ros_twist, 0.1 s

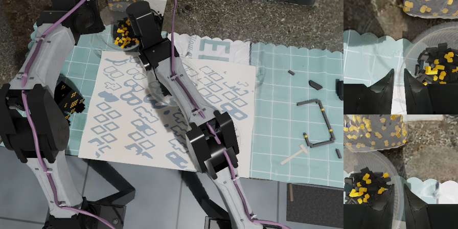R 602 134 92, 86 20 -46, 12 -97 -20, 13. L 582 286 88, 68 3 -74, 17 -98 12, 14. Camera 157 -1 771, 23 3 -97, 12 -99 0

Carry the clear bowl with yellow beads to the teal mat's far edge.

right_twist: {linear: {x: 0.000, y: 0.000, z: 0.000}, angular: {x: 0.03, y: -0.01, z: -0.01}}
right_gripper: {position: 0.000}
left_twist: {linear: {x: 0.000, y: 0.003, z: 0.014}, angular: {x: 0.02, y: -0.01, z: 0.02}}
left_gripper: {position: 0.000}
